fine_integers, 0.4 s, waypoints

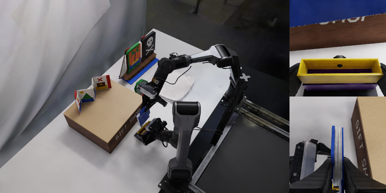R 276 164 222, 4 62 -78, 100 -6 0, 13. L 269 169 46, 87 -7 -50, -8 -100 0, 94. Camera -109 693 1158, 36 -49 -79, -81 -59 0
27636,16425,22247,-18965,-17807,-6683,1301,26883,16896,4620,26821,-1141,15559,9389

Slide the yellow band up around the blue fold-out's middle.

27643,16418,22252,-18967,-17811,-6688,0,26886,16935,7048,26859,-1052,15575,8744
